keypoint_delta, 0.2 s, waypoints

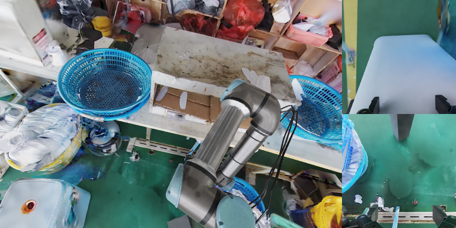R 310 1113 355, 1 100 0, -98 1 19, 87. L -793 1355 75, 53 84 7, 1 -9 100, 88. Camera 1703, 11 83 55, 99 -13 0

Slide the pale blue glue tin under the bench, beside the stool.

R500500500504500499495500501 L507497496500501500503499500
